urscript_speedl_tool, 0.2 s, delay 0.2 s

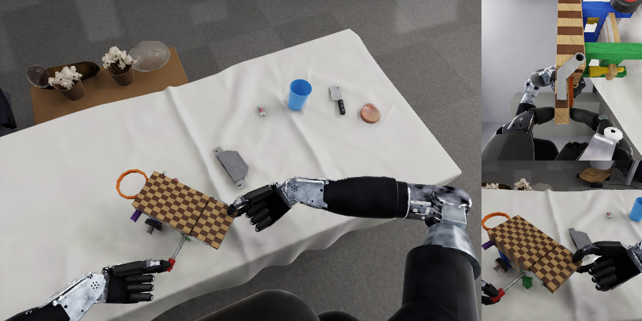R -19 645 197, -91 0 -41, 0 100 1, 15, tips 27 23 142, 16 61 140, 2 26 75, -14 30 76, -32 34 79. L -140 664 92, 97 1 25, -1 100 -1, 13, tips -16 30 138, -5 67 134, 6 33 70, 22 35 69, 39 39 70. Camera 764, 1 89 45, 100 -1 0

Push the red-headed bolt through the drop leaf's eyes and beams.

speedl(in_tool([0.000, 0.000, 0.000, 0.00, 0.00, 0.00]), a=5) # right
rq_move(255) # right
set_thumb([0.000, 0.000, 0.000]) # right
set_index([0.000, 0.000, 0.000]) # right
set_middle([0.000, 0.000, 0.000]) # right
set_ring([0.000, 0.000, 0.000]) # right
set_little([0.000, 0.000, 0.000]) # right
speedl(in_tool([-0.002, 0.001, 0.002, 0.00, 0.00, 0.00]), a=5) # left
rq_move(255) # left
set_thumb([0.000, 0.000, 0.000]) # left
set_index([0.000, 0.000, 0.000]) # left
set_middle([0.000, 0.000, 0.000]) # left
set_ring([0.000, 0.000, 0.000]) # left
set_little([0.000, 0.000, 0.000]) # left
